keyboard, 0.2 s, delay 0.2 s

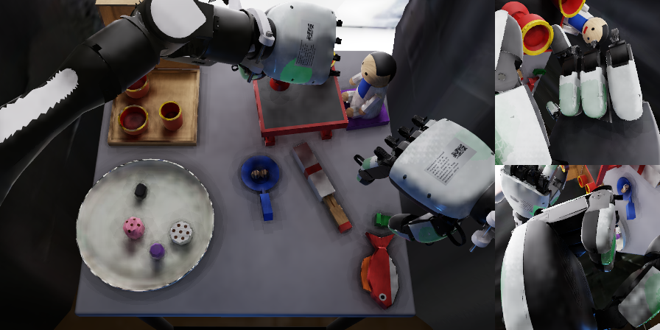R 173 573 215, -69 69 -20, 55 33 -76, 49, tips 36 107 75, 38 33 82, 11 74 12, 24 73 -4, 37 72 -19. L 49 565 407, 1 100 -8, 100 -1 7, 33, tips 50 -102 60, 49 -45 64, 29 -76 1, 46 -71 -7, 57 -73 -27. Camera 702, 0 91 41, 100 0 0

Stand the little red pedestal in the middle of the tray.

R> z6 L> d6 f3 w1 e1 x11
